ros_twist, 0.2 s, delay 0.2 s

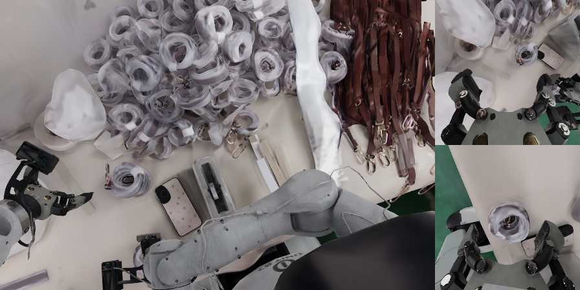R 193 274 58, 10 36 -93, 98 -21 2, 119. L 421 360 229, 41 -41 -82, -71 -71 0, 120. Camera 226 70 1002, 20 -7 -98, -34 -94 0

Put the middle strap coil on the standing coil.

right_twist: {linear: {x: 0.076, y: -0.178, z: 0.190}, angular: {x: 0.21, y: -0.01, z: -0.18}}
right_gripper: {position: 0.120}
left_twist: {linear: {x: 0.000, y: 0.000, z: 0.000}, angular: {x: 0.00, y: 0.00, z: 0.00}}
left_gripper: {position: 0.120}
